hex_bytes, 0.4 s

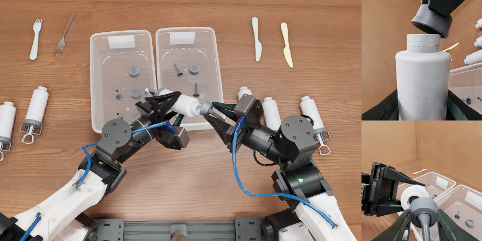R 97 627 232, -81 17 56, 57 1 82, 31. L 25 664 268, 75 5 66, 35 82 -46, 44. Camera 892, 4 95 32, 100 -4 0

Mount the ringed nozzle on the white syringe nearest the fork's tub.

800800800800800800BE380680A8067EA80E7F99D1
